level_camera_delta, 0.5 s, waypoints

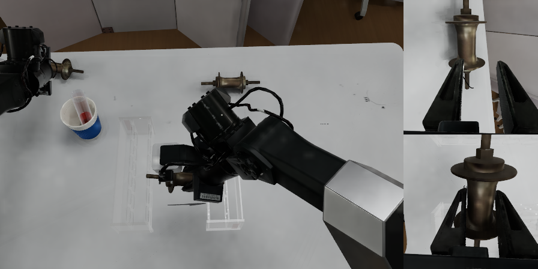R -25 604 206, -48 87 7, 1 -7 100, 28. L -367 669 508, -18 67 72, 13 -71 69, 34. Camera 755, 0 90 44, 100 0 0

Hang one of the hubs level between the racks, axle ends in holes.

R461531457490496501472 L500500500500500500501
